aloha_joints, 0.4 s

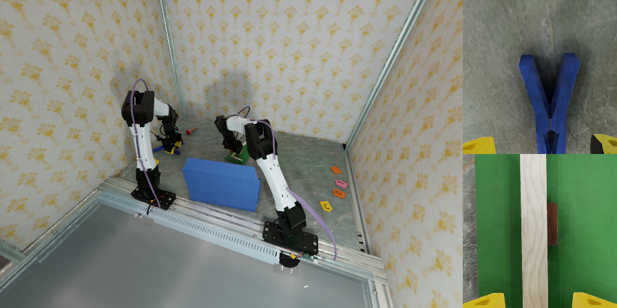R joints 47 140 122 -61 21 61, 392 39 51, 38 -11 -92, -26 -97 1, 35. L joints 19 108 68 -51 0 -69, 314 389 32, -1 -1 -100, 99 -11 -1, 48. Camera -395 -209 710, 73 25 -64, 32 -95 0
[0.323, 1.886, 1.192, -0.890, 0.007, -1.199, 0.52, 0.822, 2.452, 2.132, -1.062, 0.374, 1.058, 0.38]

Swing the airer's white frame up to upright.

[0.323, 1.918, 1.170, -0.824, 0.005, -1.214, 0.52, 0.817, 2.456, 2.109, -1.014, 0.376, 1.038, 0.37]
